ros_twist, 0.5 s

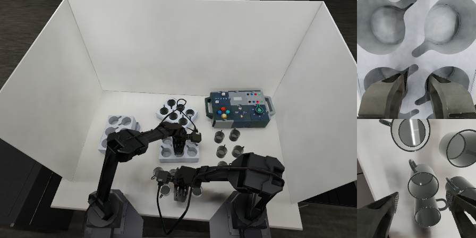R 103 -26 85, 1 2 -100, 97 -23 0, 68. L 328 -9 40, 1 -2 -100, -100 2 -1, 27. Camera -104 -24 1030, 53 2 -85, 0 -100 -2

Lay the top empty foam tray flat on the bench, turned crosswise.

right_twist: {linear: {x: 0.000, y: 0.000, z: 0.000}, angular: {x: 0.00, y: 0.00, z: 0.00}}
right_gripper: {position: 0.068}
left_twist: {linear: {x: 0.000, y: -0.003, z: 0.003}, angular: {x: 0.00, y: -0.01, z: 0.00}}
left_gripper: {position: 0.046}
